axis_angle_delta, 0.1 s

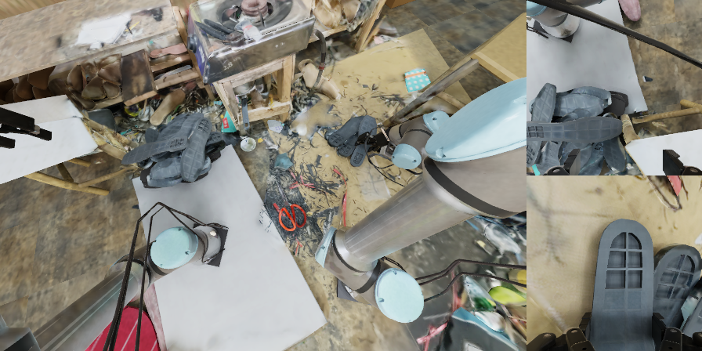R 566 -334 31, 22 33 -92, 20 91 37, 65. L 190 608 504, 16 6 -98, -34 94 0, 88. Camera 73 -4 802, 33 15 -93, 18 -98 -9

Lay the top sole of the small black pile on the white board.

right position: 0.0 0.0 0.0; rotation: -0.30 -0.66 0.69 0.1; gripper: 2.4
left position: 0.0 0.0 0.0; rotation: 0.13 -0.85 0.50 0.1
